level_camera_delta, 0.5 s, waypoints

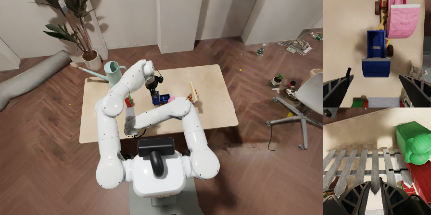R -173 1177 519, 6 87 50, -99 1 11, 14. L -69 1056 675, 17 98 2, 16 0 -99, 75. Camera 1304, -2 89 46, 100 2 0

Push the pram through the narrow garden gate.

R500500500500500500486 L507568504500500500501
